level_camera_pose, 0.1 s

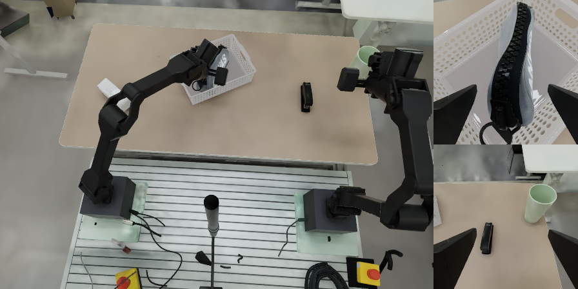R 443 685 493, 5 64 76, 100 2 -8, 86. L -37 870 638, 18 80 57, 96 -1 -28, 86. Camera 965, 1 93 37, 100 -1 0
R611671373505564576600502492086 L491717410518580557596499472086

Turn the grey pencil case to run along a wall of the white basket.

L491719410518580557596499472086
